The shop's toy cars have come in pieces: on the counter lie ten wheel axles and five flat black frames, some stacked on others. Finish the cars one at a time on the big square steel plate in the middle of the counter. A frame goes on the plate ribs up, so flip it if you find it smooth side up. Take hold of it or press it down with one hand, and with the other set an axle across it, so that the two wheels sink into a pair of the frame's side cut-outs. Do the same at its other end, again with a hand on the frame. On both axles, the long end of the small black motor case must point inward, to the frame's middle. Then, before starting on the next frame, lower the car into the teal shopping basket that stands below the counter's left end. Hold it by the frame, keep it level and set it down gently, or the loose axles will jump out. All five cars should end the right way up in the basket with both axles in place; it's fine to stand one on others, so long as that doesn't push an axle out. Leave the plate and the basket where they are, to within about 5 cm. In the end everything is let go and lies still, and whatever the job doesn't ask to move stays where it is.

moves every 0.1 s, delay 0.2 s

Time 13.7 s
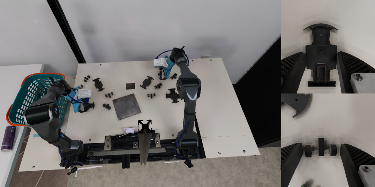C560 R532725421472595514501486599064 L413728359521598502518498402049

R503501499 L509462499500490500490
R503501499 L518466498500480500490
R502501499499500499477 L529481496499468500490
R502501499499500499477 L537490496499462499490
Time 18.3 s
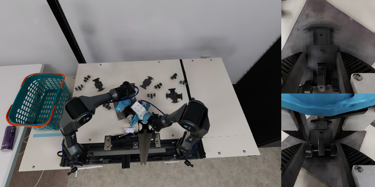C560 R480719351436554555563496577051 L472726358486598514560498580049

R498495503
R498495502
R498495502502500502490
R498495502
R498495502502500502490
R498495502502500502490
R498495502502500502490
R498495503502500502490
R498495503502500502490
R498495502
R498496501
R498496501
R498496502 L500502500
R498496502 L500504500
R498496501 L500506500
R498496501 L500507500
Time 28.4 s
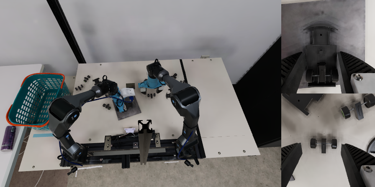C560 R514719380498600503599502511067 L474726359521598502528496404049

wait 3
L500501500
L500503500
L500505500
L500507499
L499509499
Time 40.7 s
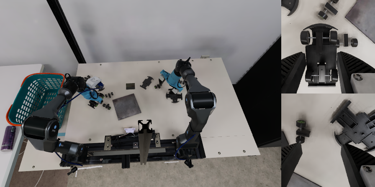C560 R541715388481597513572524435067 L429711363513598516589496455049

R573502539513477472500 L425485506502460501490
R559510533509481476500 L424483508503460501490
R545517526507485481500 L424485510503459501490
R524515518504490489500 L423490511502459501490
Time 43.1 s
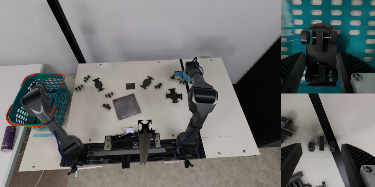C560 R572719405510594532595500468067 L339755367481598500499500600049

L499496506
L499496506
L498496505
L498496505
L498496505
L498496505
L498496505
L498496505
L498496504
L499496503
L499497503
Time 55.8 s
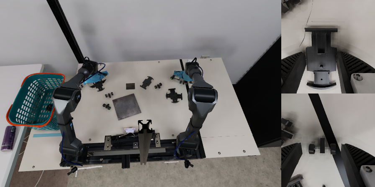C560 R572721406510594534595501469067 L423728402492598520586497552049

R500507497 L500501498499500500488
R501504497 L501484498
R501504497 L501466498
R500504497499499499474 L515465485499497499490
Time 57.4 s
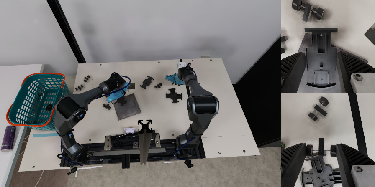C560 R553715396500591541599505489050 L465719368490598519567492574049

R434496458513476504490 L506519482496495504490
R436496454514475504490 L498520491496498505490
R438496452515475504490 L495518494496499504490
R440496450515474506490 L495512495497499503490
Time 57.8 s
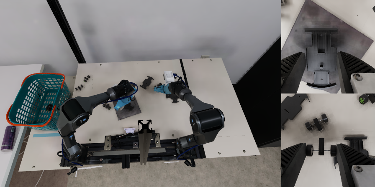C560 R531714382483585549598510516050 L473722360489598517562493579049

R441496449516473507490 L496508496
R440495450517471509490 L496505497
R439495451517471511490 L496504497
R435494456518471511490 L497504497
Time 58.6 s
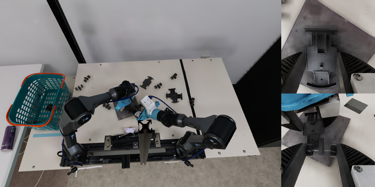C560 R490712349437560549566509574050 L472724359487598515561496579049

R481514512507499499490 L497504497
R490509506505500499490 L497504497
R494503503 L497503498
R497498501 L498502498
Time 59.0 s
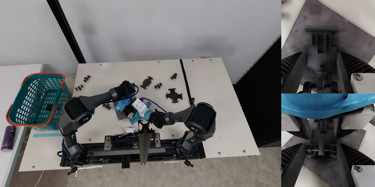C560 R481717351435556551562501578050 L472725359486598515561496579049

R498497500 L498501498
R498498500 L498501498
R498498500 L498501499
R498498499
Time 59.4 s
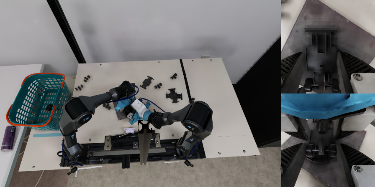C560 R480718352436556552563500578050 L472725359486598515561497579049

R497498499
R498498499
R498498500
R498498500
R498498500
R498498499
R498498499
R498498500
R498499500
R498499499
R498499499
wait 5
L500502499
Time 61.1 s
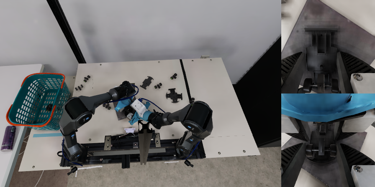C560 R480718352435555552562500578050 L472725359486598515561497579049

L500504499
L500505500
L501506501
L502506501
L503506502
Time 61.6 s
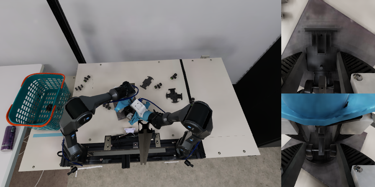C560 R480718352435555552562500578050 L471726358485598513561499579049

L500500500500500500490
L500500500
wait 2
R500503499499499501490
R500506497
R499509496
R501510496498499501490
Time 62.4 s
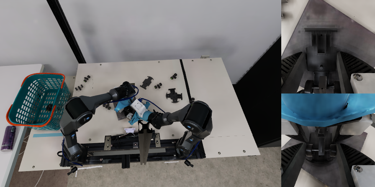C560 R479718352435555552562500579050 L471726358485598513561499579049

R502512496
R502512495
R503509497
R504506498
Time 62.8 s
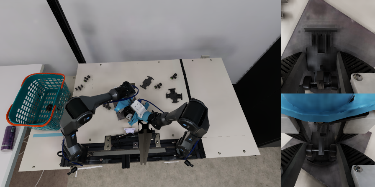C560 R478720351433554551561501579050 L471726358484598513561499579049

R504504497
R504504497
R504505497
R504504497
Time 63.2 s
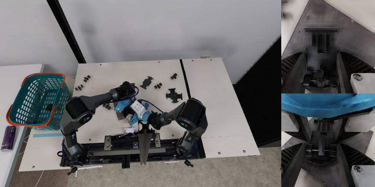C560 R478721351433554551561501579050 L471726358484598513561499579049

R504504497
R505504497
R505505497
R504504497
R504504498
R504504498
R504504497
R504504497
R504504497
R504504497
R504504498
R503503498
R502502499
R502502499
R502502499
R502502499
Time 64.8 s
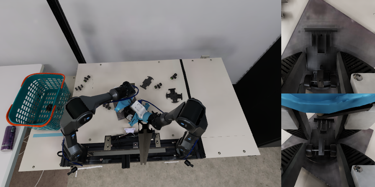C560 R479721351433554551561502579050 L471726358484598513561499579049

R502502499
R502502499
R502502499
R502502499500500499518
R502502499500500499518
R502502499500500499513
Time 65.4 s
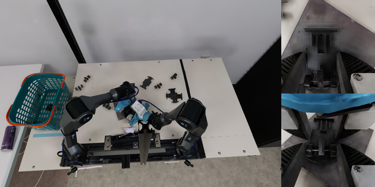C560 R479721351433554550561502579052 L471726358484598513561499579049

hold
hold
hold
hold
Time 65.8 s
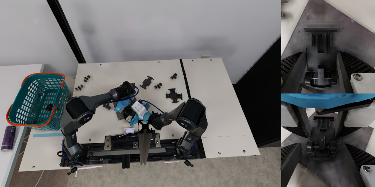C560 R479722351433555550561502579067 L471726358484598513561499579049

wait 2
R508488493
R516476487499500501500
R526472482493501500500 L500493500500509500490
R530474480487500498500 L500485500500517500490
R537485483484502489500 L501486501501537500490
R542495487483504481500 L501487501501553499490
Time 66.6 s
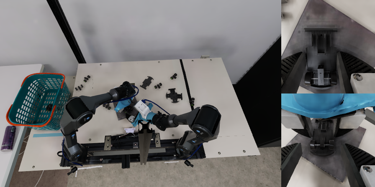C560 R485714347433555549561505579067 L471726358484598513563500577049

R547497496483506477500 L501489501502563499490
R550497501482509477500 L502490502503566498490
R555496504480512478500 L503491502502566498490
R559496507480515477500 L503491502502566498490
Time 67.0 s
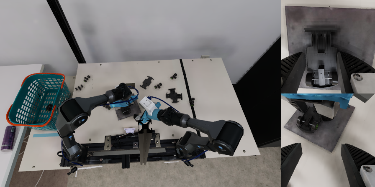C560 R498712345448575540567506574067 L471725358493598517595501532049

R554497524483514479500 L503491501502566498490
R546499539487511481500 L503490500502566497490
R534502556490507485500 L503490500502566497490
R525503566492504488500 L504490499502567497490
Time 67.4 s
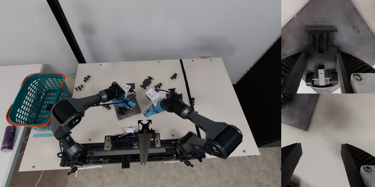C560 R514711350473592529579503561067 L473726359507599515592499460049

R521504571493502490500 L504494499503557497490
R519504572492501492500 L504498499502547497490
R519504571492500492500 L503498499501528498490
R519503570491500493500 L502496499501514498490
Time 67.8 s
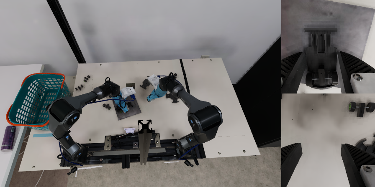C560 R521713372486597522582499557067 L474726359518598505545497411049

R516510554490501494500 L502495498500505499490
R514517540490501495500 L501495498
R510514519492500496500 L501494498
R508507507495499497500 L501494498
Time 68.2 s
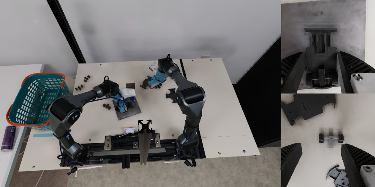C560 R524716395492599513583499556067 L474726359519598503529497404049

R506499500498499498500 L501494498
R505496500 L501495498
R505496500 L501495498
R505496500 L502495499
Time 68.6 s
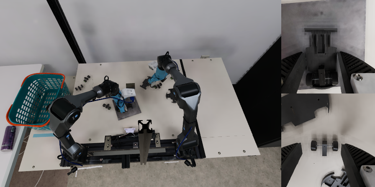C560 R525720398494600508583500556067 L474726359519598503529497404049

R505496500 L502495499
R505496500 L502495499
R505496500 L501495499
R504497501 L501495499
R503497501 L501495499
R502498501 L501495499
L501495499
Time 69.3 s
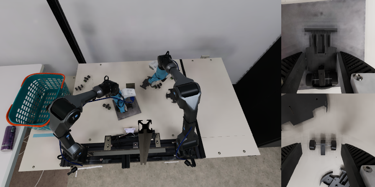C560 R526719398495600508583500556067 L475726359520598502529497404049

L501495500
L501497500
L501499500
L501501500
L501503500
L500505499
L500507499
L500508499
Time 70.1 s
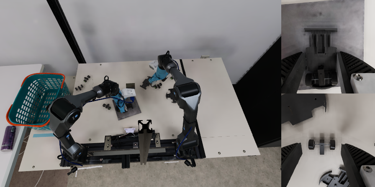C560 R526719398495600508583499556067 L475726359520598502528496404049

L500500500
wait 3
R500508499498501499500
R501516499496502499500
R501519499495502499500
R501520498495502499500
R501513499497502499500
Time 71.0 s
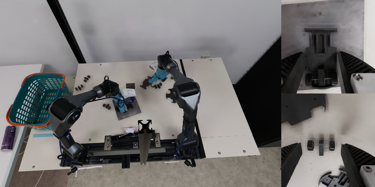C560 R526721398496600507583500556067 L475727359520598502528496404049

R500507499
R500504500
R499503500
R499503500499501500474
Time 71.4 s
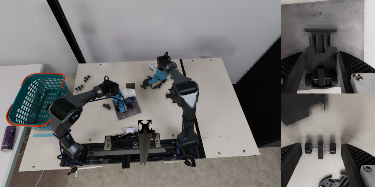C560 R527724398497600504583500556067 L475727359520598502528496404049

R499503500499501500474
R499504499499501500484
R499504498499501500491
R499504498499501500491
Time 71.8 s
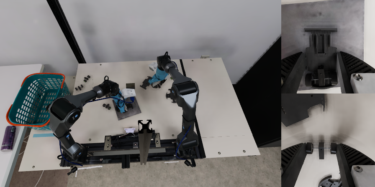C560 R527724399497600504583500556050 L475727359520598502528496404049

R499504498499501500491
R500504498
R500504498
R499487498502501501490
R499470498506501502490
R488469488502516509490
R476475478496530516490
R465489466486544521490
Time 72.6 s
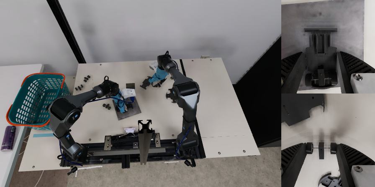C560 R526719399496600508584499555050 L475727359520598502528496404049

R458498460479550523490
R456500459474553522490
R455500459472553521490
R455499460470553519490
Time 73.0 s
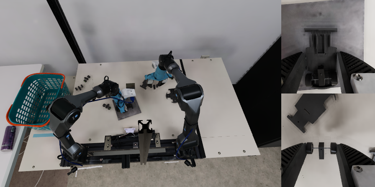C560 R518715390479598500597521511050 L475727359520598502528496404049

R454498460469552518490
R454498462467552515490
R454498464465551514490
R454498467464550512490
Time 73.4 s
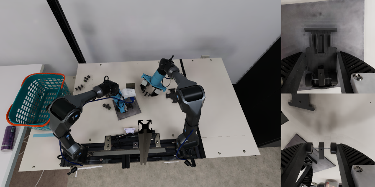C560 R506716377459590487580529448050 L475727359520598502528496404049

R455497468463548511490
R456502475474534508490
R456507481485521505490
R465512490494510503490
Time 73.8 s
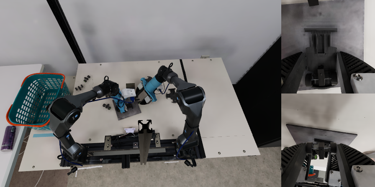C560 R494717366442579481539506408050 L475727359520598502528496404049

R475516495497506501490
R486513497498504501490
R493510498498503500490
R496505498
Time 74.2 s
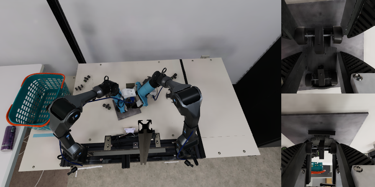C560 R484720362438577482529500404050 L475727359520598502528496404049

R497504498
R498503498
R498503498
R498503498
R497503498
R497503498
R498503498
R498503498
R498503498
R498503498
R498503498
R498503498
R499502498
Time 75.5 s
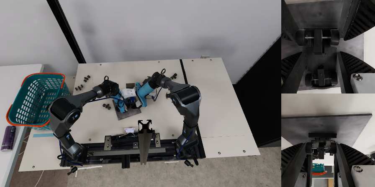C560 R483721362438577482527500404050 L475727359520598502528496404049

hold
hold
hold
hold
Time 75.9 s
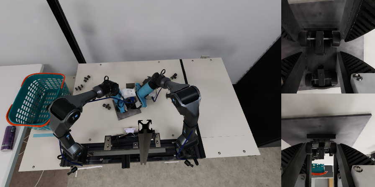C560 R483722361438576482526499404050 L475727359520598502528496404049

R499503500
R499507501
R499509500
R500509500
R500505500
R500502500
R501502500
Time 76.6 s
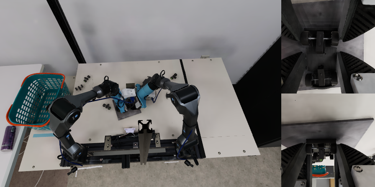C560 R483724361438576482525498403050 L475727359520598502528496404049

R501502500
R501502500
R501502500
R501502500
R501502500
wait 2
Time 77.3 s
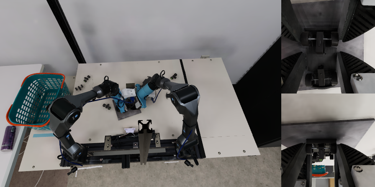C560 R483724361438576482526498403050 L475727359520598502528496404049

hold
hold
R500501500500500499518
R500501500500500499518
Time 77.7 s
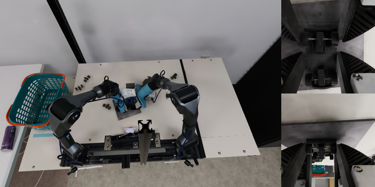C560 R483724361438576482526499403050 L475727359520598502528496404049

R500501500500500499513
hold
R500497499
R500497499
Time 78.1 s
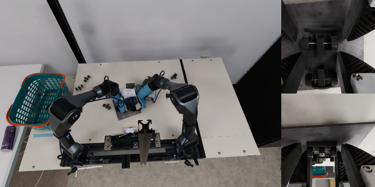C560 R483725361438576482526498403067 L475727359520598502528496404049

R501497500
R501497500
R500497500
R509488502
R518480504
R524473505
R527467507
R518473505
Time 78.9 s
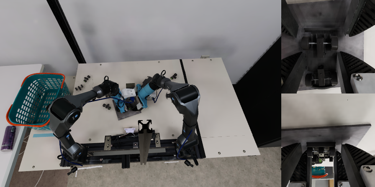C560 R486724362439577482526498403067 L475727359520598502528496404049

R509480503
R503487500
R501488500
R501488501
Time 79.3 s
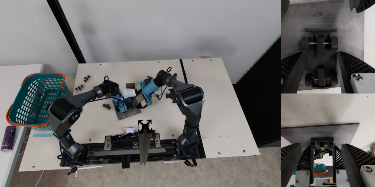C560 R491719363439577481526497403067 L475727359520598502528496404049

R501489501
R501489501
R501489501
R501489501
R501489501
R500491501
R500494501
R500497501
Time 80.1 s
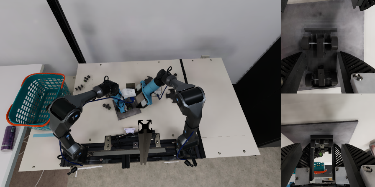C560 R491717363438577482527498404067 L475727359520598502528496404049

hold
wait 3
R502498499512489498500 L498483500
R503496497524478497500 L496466501500498500490
R504495496537466495500 L474461503500487500490
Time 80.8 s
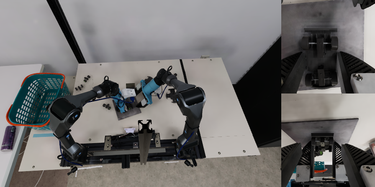C560 R491716364439577482527499404067 L475727359520598502528496404049

R504496495543459494500 L454461507501476500490
R505498495545455493500 L434471511501466500490
R506498497546453492500 L424480511501462501490
R506498498545452491481 L420484509500460501490
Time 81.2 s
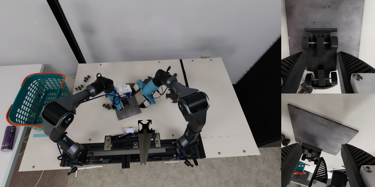C560 R492713362446584491559530425067 L467717359520598505543495410049

R506497500545452490481 L419485509500460501490
R506496500545452489488 L419484509501460501490
R505496500545451488500 L420485508501460501490
R504495501545451486500 L420485507501460501490
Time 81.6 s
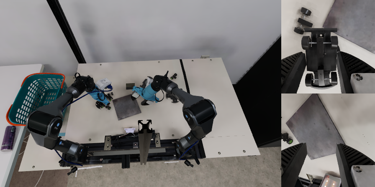C560 R493710360453588505587547485049 L441713362516598513578495438049

R502495501545451484500 L420485507500459501490
R501494501545451483500 L419484507500459501490
R500493501546451482500 L419482509501459501490
R498492500545452482500 L419484512502464501490
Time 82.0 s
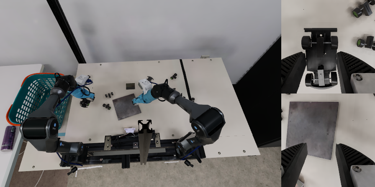C560 R495708358457587522581527552048 L414710364508598518598496480049

R496491499545452482500 L420488513501468501490
R493491497544453483500 L420491515500476501490
R491490495544453483500 L421493517501481502490
R489489493545454484500 L421494518501484502490
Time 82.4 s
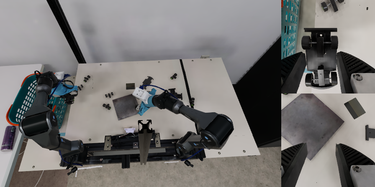C560 R495707356455581538542481589048 L388707367500598521598496520049

R488488492545455484500 L422494518501486502490
R486488489547456484500 L424496519501489502490
R485487487549457484500 L426499519501491502490
R485488485547461484500 L441519522500504503490
